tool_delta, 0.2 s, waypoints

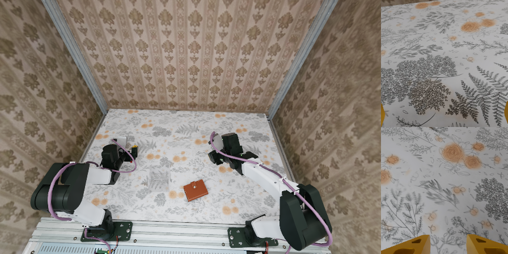R 127 721 447, -34 73 59, 84 -4 53, 28. L -345 764 510, -4 41 91, 99 11 0, 93. Camera 837, 1 76 65, 100 -1 0

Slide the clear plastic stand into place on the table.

R510440504522483480499
